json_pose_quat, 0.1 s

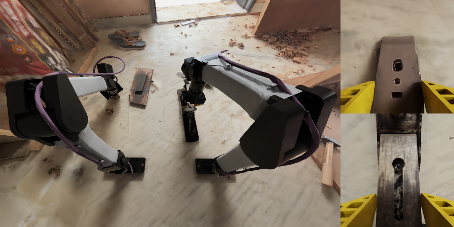R 298 -102 114, -5 1 -100, 13 -99 -2, 55. L 428 386 48, 38 48 -79, 76 -65 -3, 59. Camera 53 1 570, 39 1 -92, 1 -100 0
{"right": {"position": [0.298, -0.102, 0.114], "rotation": [0.007, -0.998, -0.066, 0.024], "gripper": 0.055}, "left": {"position": [0.428, 0.386, 0.048], "rotation": [0.150, -0.862, -0.391, -0.286], "gripper": 0.059}}

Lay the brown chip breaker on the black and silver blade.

{"right": {"rotation": [0.007, -0.997, -0.066, 0.024], "gripper": 0.015}, "left": {"position": [0.434, 0.387, 0.098], "rotation": [0.147, -0.856, -0.392, -0.303], "gripper": 0.018}}
